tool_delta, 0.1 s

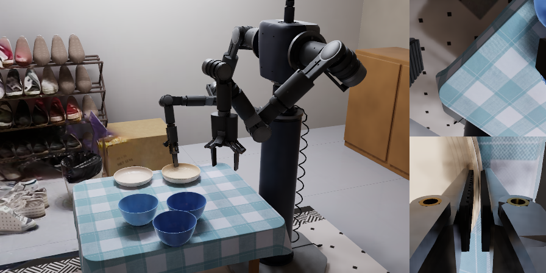R -151 907 2074, 13 93 -35, -32 37 87, 5. L 70 613 1368, 3 100 2, -88 2 47, 74. Camera 944, 0 34 94, 100 0 0

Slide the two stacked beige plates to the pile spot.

R500500500500500500495 L500500500
